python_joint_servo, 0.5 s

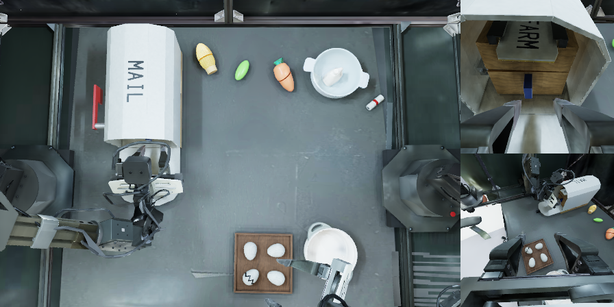R joints 47 -6 28 -68 60 101, -163 -85 244, 29 82 -50, 94 -34 -1, 61. L joints -18 17 38 58 74 -147, 87 173 70, 86 0 -51, 1 -100 2, 35. Camera -8 0 851, 11 -1 -99, 0 -100 1
right.servo_j([0.822, -0.109, 0.484, -1.181, 1.055, 1.757])
right.gripper.move(0.061)
left.servo_j([-0.316, 0.292, 0.670, 1.004, 1.298, -2.566])
left.gripper.move(0.035)

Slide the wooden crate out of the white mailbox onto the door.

left.servo_j([-0.260, 0.290, 0.701, 1.049, 1.266, -2.561])
left.gripper.move(0.036)
